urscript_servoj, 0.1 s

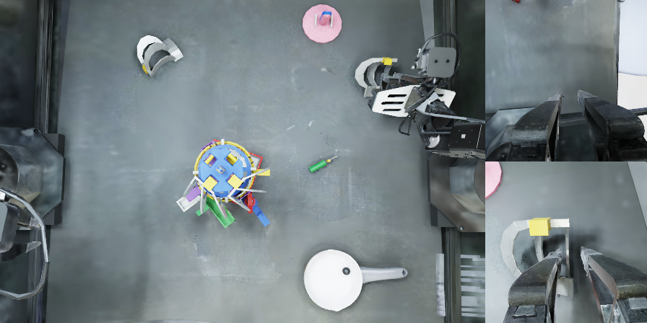R joints -23 2 70 78 -41 -16, 215 -303 18, 72 8 -69, 3 -100 -8, 20. L joints -24 -51 42 -1 72 -29, -82 298 244, -20 -39 -90, -97 -3 23, 14. Camera -4 6 721, 6 0 -100, 0 -100 0
servoj([-0.4052, 0.0321, 1.2297, 1.3608, -0.7134, -0.2821]) # right
rq_move(172) # right
servoj([-0.4182, -0.8892, 0.7329, -0.0128, 1.2618, -0.5088]) # left
rq_move(194) # left

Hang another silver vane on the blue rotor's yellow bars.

servoj([-0.4268, 0.0623, 1.2234, 1.3104, -0.7135, -0.2419]) # right
rq_move(170) # right
